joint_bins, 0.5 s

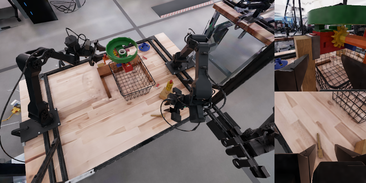R joints 58 118 94 -69 36 98, -270 -172 110, 35 47 -81, 79 -62 -2, 31. L joints 41 122 66 63 71 -6, 180 -6 195, -51 -86 3, -86 51 0, 57. Camera -445 102 774, 44 -23 -87, -46 -89 1

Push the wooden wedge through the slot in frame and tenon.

142 149 125 131 154 146 100 128 128 128 128 128 128 185
